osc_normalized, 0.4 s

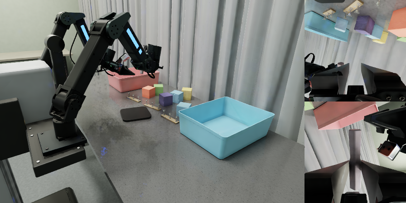R 492 76 243, 33 93 -16, -88 36 30, 20. L 458 146 175, 62 -73 -29, 68 68 -28, 24. Camera -80 -836 470, 52 76 -39, 82 -57 -1

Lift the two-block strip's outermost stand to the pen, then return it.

[0.072, 0.317, -0.015, -0.018, -0.006, 0.176, 1.00, -0.042, 0.111, -0.155, 0.109, 0.018, 0.282, 0.46]
